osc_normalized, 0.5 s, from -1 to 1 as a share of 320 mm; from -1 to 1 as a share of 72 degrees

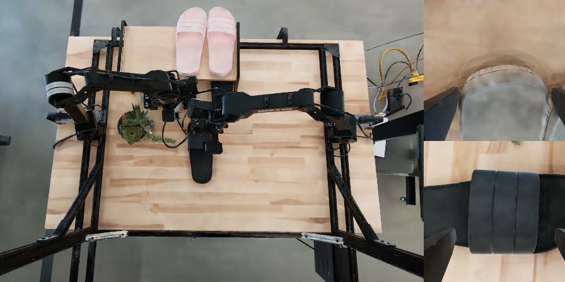R -26 35 80, -24 33 -91, 97 7 -23, 79. L 108 166 30, 10 2 -99, -4 100 1, 79. Camera -204 16 978, 18 0 -98, 1 -100 1

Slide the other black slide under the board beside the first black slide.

[0.056, -0.329, 0.042, 0.404, -0.125, -0.128, -1.00, -0.094, -0.162, 0.142, 0.059, -0.069, 0.022, -1.00]
